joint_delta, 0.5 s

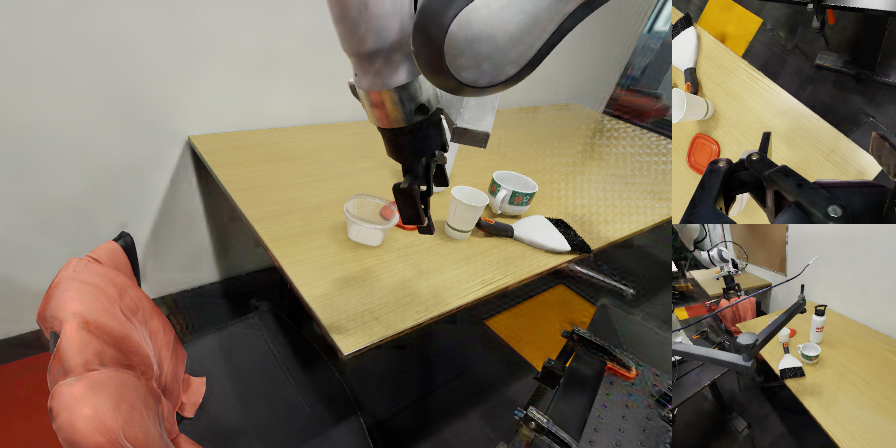R joints 0 9 15 -128 -26 111 13, 438 28 258, -26 -45 -86, -33 88 -36, 88. Camera 254 521 541, 48 -68 -55, -75 -64 14

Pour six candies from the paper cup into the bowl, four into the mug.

R488614459530301486359500
